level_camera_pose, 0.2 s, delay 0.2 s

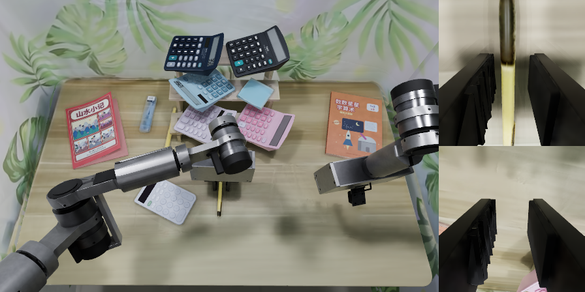R 261 646 240, -4 98 17, -98 0 -19, 24. L 12 767 286, 0 100 0, 100 0 -4, 24. Camera 779, 1 89 46, 100 -1 0
R565661310496598517402500481024 L503692321500600500600500496024

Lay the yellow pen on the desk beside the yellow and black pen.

R565661310496598517402500481025 L503686321500600500600500496024
